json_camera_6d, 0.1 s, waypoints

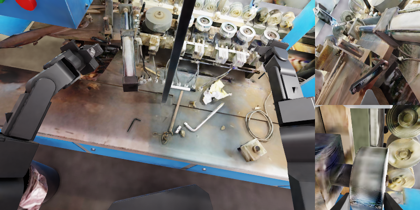R 518 -285 775, 28 -73 63, 15 -61 -78, 32. L -217 -200 577, 31 -68 66, 46 72 52, 0. Camera 766, 9 -44 -89
{"right": {"position": [0.518, -0.285, 0.775], "rotation": [-0.949, -0.311, 0.060, 0.152, -0.613, -0.776], "gripper": 0.032}, "left": {"position": [-0.217, -0.200, 0.577], "rotation": [0.832, -0.140, -0.536, 0.458, 0.719, 0.523], "gripper": 0.000}}

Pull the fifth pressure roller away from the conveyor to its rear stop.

{"right": {"position": [0.514, -0.280, 0.776], "rotation": [-0.950, -0.308, 0.040, 0.164, -0.607, -0.778], "gripper": 0.023}, "left": {"position": [-0.217, -0.200, 0.577], "rotation": [0.835, -0.138, -0.533, 0.454, 0.720, 0.525], "gripper": 0.000}}
